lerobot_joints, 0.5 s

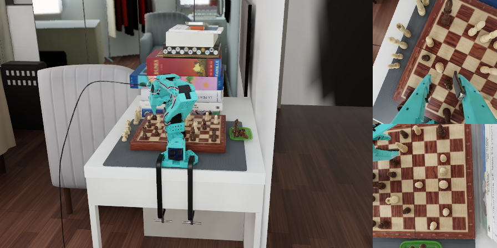R joints -30 -48 50 56 -90, 163 80 86, 47 27 -84, 46 -89 -2, 22. Camera -1045 -149 492, 93 11 -34, 12 -99 -1
{"j1.pos": -29.8, "j2.pos": -47.7, "j3.pos": 50.4, "j4.pos": 55.8, "j5.pos": -90.4, "grip.pos": 20}

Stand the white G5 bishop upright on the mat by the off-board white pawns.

{"j1.pos": -29.7, "j2.pos": -41.9, "j3.pos": 53.8, "j4.pos": 46.8, "j5.pos": -90.1, "grip.pos": 20}
